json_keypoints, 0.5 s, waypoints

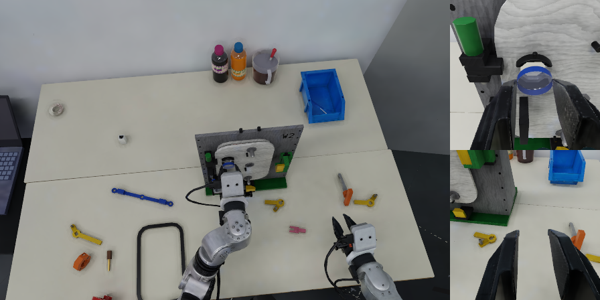R 271 -263 179, 93 15 -33, 16 -99 -1, 24. L 412 2 228, 97 3 -24, 3 -100 0, 29. Camera 79 22 1017, 44 -2 -90, -8 -100 -2
{"right": {"points": [159.8, -281.5, 218.6, 268.0, -241.4, 179.0, 275.0, -284.9, 178.7]}, "left": {"points": [295.6, -1.5, 257.1, 412.7, -22.9, 228.3, 411.4, 26.1, 228.4]}}

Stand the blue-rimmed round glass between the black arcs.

{"right": {"points": [158.9, -280.4, 218.3, 267.4, -240.7, 179.0, 274.3, -284.7, 178.6]}, "left": {"points": [303.0, -0.8, 258.3, 419.7, -14.6, 228.1, 418.3, 21.9, 228.2]}}
